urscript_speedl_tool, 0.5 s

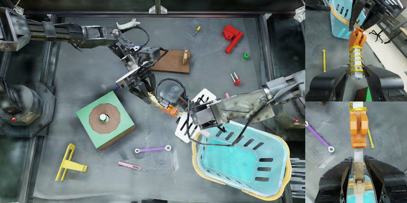R 81 715 187, -26 95 20, 57 -2 82, 18. L -15 722 253, 53 43 -73, -53 -51 -68, 23. Camera 862, -2 95 32, 100 2 0

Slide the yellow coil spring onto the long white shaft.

speedl(in_tool([0.000, 0.000, 0.000, 0.00, 0.00, 0.00]), a=5) # right
rq_move(255) # right
speedl(in_tool([0.009, 0.000, 0.017, 0.00, 0.00, 0.00]), a=5) # left
rq_move(255) # left
